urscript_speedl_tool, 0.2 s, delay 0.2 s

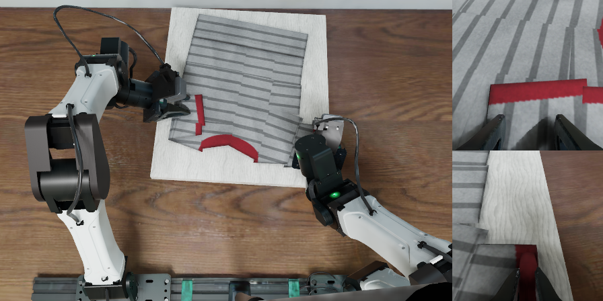R 213 800 308, 16 57 80, 98 -3 -18, 11. L -91 797 386, 81 58 6, 5 3 -100, 35. Camera 904, 1 95 33, 100 -1 0

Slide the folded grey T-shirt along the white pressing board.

speedl(in_tool([-0.001, 0.005, -0.008, 0.06, -0.01, -0.02]), a=5) # right
rq_move(255) # right
speedl(in_tool([0.000, 0.016, -0.002, 0.04, 0.00, -0.03]), a=5) # left
rq_move(156) # left
